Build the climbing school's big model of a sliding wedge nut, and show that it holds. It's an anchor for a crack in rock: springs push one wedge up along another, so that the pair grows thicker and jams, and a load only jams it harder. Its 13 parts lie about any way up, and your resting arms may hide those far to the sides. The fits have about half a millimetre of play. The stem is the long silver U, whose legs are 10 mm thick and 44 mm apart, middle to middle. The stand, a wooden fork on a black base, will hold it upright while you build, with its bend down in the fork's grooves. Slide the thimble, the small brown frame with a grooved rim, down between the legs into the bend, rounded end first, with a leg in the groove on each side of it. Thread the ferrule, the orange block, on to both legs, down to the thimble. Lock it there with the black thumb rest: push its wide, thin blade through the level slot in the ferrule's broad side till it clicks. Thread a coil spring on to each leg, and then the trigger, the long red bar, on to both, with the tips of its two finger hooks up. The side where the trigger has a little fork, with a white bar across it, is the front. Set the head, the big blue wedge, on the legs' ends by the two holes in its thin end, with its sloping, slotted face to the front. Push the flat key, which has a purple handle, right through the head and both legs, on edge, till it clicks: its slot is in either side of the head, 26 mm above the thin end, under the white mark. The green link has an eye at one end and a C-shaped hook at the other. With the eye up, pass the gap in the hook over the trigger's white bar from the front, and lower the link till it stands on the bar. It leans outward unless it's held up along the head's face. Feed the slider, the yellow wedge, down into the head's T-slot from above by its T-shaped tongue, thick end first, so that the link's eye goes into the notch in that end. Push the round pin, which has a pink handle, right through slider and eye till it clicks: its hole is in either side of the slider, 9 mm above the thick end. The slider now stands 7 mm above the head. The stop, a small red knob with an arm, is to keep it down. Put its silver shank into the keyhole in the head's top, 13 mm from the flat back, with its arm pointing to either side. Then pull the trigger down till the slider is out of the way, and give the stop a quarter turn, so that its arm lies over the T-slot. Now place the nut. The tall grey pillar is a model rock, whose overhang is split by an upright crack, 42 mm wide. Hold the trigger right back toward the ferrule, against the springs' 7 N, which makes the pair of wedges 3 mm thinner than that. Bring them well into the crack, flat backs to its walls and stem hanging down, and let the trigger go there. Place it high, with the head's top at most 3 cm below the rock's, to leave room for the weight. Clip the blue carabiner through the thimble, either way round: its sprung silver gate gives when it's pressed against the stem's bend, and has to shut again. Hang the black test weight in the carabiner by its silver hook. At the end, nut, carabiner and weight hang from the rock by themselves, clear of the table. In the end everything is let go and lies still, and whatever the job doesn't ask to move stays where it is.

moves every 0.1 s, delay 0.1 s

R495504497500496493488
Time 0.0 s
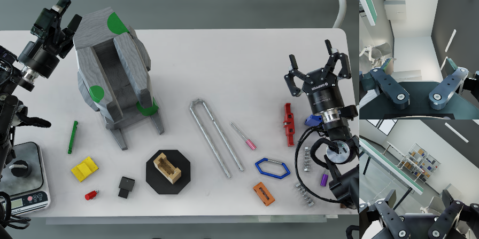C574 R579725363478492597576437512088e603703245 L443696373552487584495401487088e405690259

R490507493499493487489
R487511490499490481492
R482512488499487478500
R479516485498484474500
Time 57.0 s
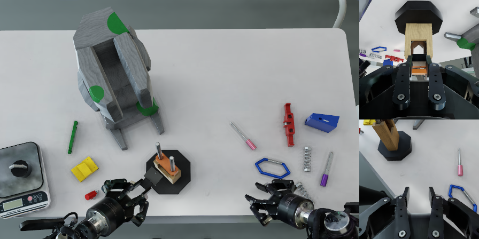C574 R555774277452581534570512570040e623682225 L479759281554564555429500570026e393703214

R563508492486508482500 Le497496507
R562507493488509483500 Le496495508
R558505495490509485500
R554504495492508486500
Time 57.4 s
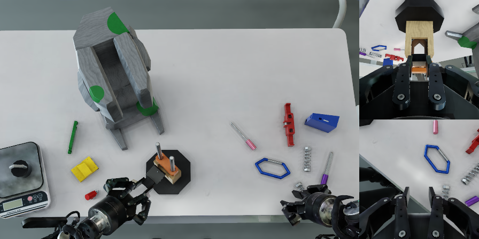C574 R580778272476595521580508559040e624674225 L479759281554564555429500570026e393703215

R547503496494507488500
R542503496495506489500
R525512499497504493500
R510521502499502497500e496509514
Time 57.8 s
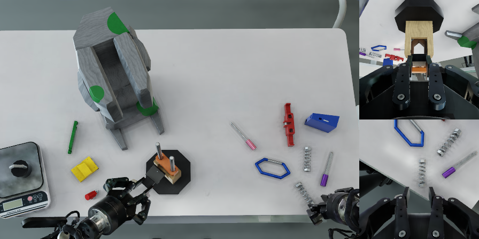C574 R596780271492598515586499552040e625672225 L479759281554564554429500570026e393703216

R500516501e497506512
R500504503 Le498497504
R499499503 Le498497504
hold
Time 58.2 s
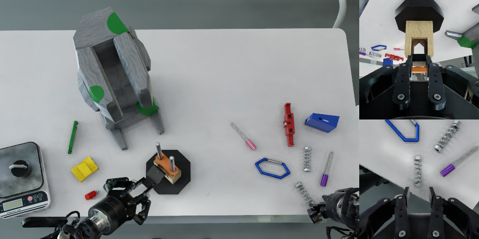C574 R596784270492599515586499551040e624674228 L479759281554564555429500570026e393703217

hold
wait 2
R498508501 L501500500499501500490
R497515502 L503500501499502500490
R497519500 L503500503
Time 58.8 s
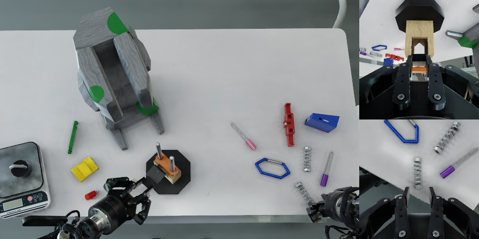C574 R596787272492599515586499551040e623676229 L480759281555564554429501571026e393703217

R497517499 L503501503
R498513499 L503501502
R498511500e496503509 L503501503e500500509
R499510499e496502510 L503502503e500499510
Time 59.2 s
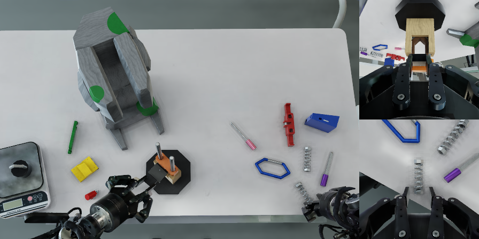C574 R595793271492599515586499551040e622680231 L481759282555565553430501571026e393703219

R500507502 L502500504
R500505502 L501500503
R499506500 L502501503
R499508500 L504501505
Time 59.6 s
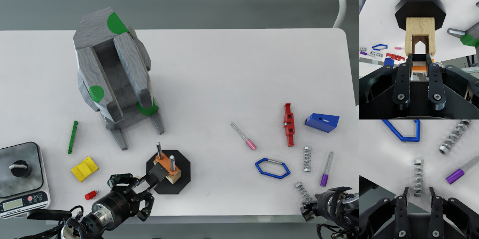C574 R594795273492599515586499551040e621681233 L482759283555565553430501571026e393703222

R500506499499501500460 L503500503
R500504498499501500460 L501500502e499498507
R500502498500500500473 Le498497507
R500502499500500500482e499497505
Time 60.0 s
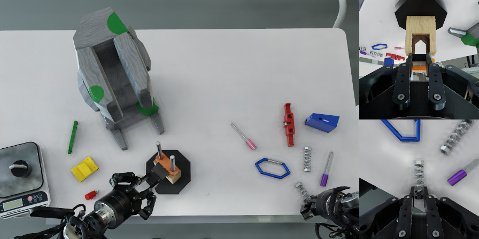C574 R594796272492599515586499551019e620682234 L483759284555565553430501571026e394703223

R500502499500500500482e499497505
R500501499500500500482
hold
hold
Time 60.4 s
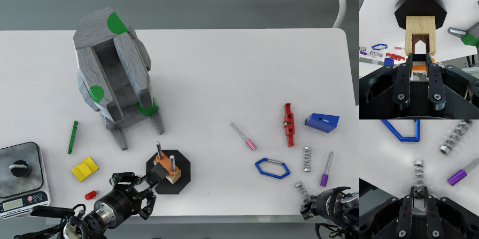C574 R594796272492599515586499550019e620681235 L483759284555565553430501571026e394703224

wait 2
L502501502
L504501504
L504501504
L504501504
L504501504
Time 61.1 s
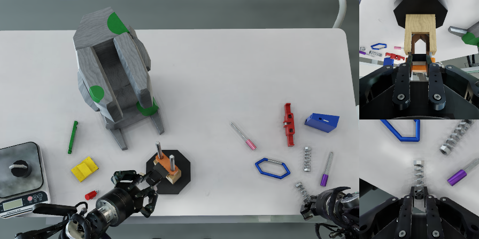C574 R594796272492599515586499550019e620681235 L484759285555565553430501571026e395704225

L503501504
L504500504e502500510
L500500500
L500500500
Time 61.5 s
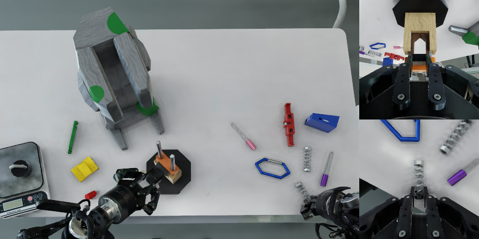C574 R594796272492599515586499550019e620681235 L485759287555565553430501571026e395705227

hold
hold
hold
L503501501
L505501503
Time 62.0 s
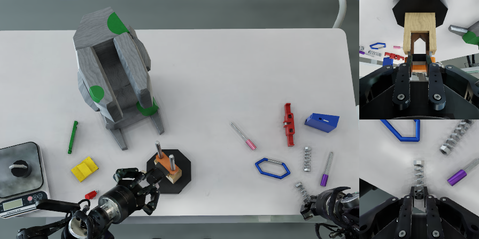C574 R594796272492599515586499550019e620681235 L485759287555565553430501571026e396705228

L506500504
L506500504
L500500500
L500500500
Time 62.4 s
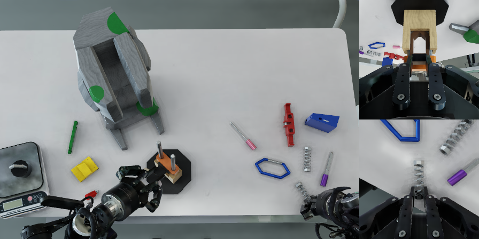C574 R594796272492599515586499550019e620681235 L487759288555565553430501571026e397706229

hold
hold
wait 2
L502500501
L503500502
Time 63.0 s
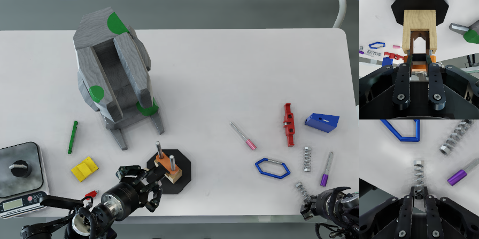C574 R594796272492599515586499550019e620681235 L487759288555565553430501571026e397706229

L504500503
L504500503
L502500502
L500500500
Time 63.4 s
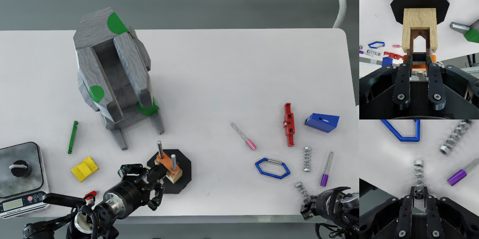C574 R594796272492599515586499550019e620681235 L488759289555565553430501571026e398706230

L500500500
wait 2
L500500500500500500514
L500500500500500500512
L500500500500500500510
hold
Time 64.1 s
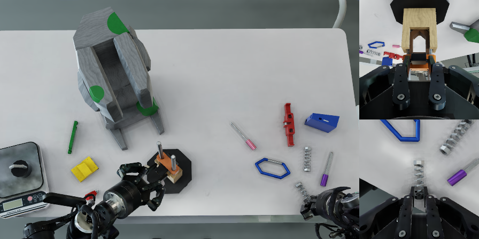C574 R594796272492599515586499550019e620681235 L488759289555565553430501571036e398706230

hold
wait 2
R500489499 L493491492
R500476499 L486482485
R490465503503500504490 L473494486498500502500
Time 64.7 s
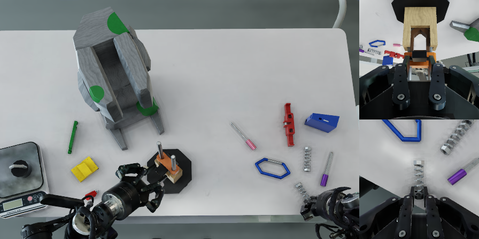C574 R594792272492599514586500550019e621678233 L486755287555564553430501571036e395703228

R480461506505500508490 L464509490497500505500
R466460510509498511490 L451525497495501506500
R457460514512497513490 L443534502494501506500
R451462515514495514490 L433534508495502507530
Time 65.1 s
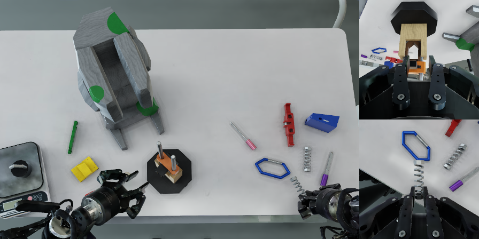C574 R581776276477594526585506553019e624670229 L470763285553570548431502573036e388693225

R451464516515495513490 L433528508496505506530
R450465515516495513490 L431524509497505508521
R449465515517495513490 L431523508496504508505
R449465515517496514490 L437520504494502508500
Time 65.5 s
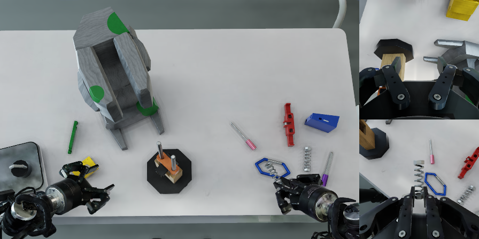C574 R560761284459579545579507561019e624669228 L444773288551577539437502578066e384684224

R447465514516496515490 L441519501494501510500
R448463513517497516490 L450516498495501509500
R449460513517499516490 L455514497495500508500
R452459511517500517490 L476517501496499505500
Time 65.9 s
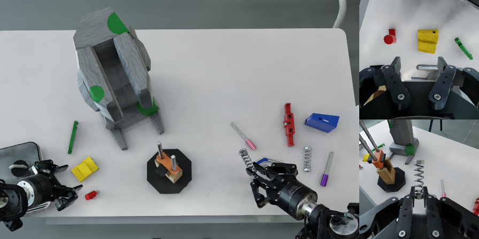C574 R540746291443555561576507565019e623676230 L424780288541585532438500578066e384682226

R452456511518500519490 L494521506498499503500
R454456508518501519490 L505515504
R455455507518501519490 L503505501
R456458502517501517490 Le500496504
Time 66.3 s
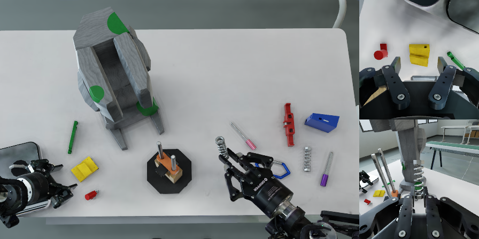C574 R521726296434520572574507566019e618689233 L422785289539586532437500578066e385685228

R458460499516500515490
R460466494514499512490
R463471492512498509490e473540492
R466479490510497506490e476535487 L500501498
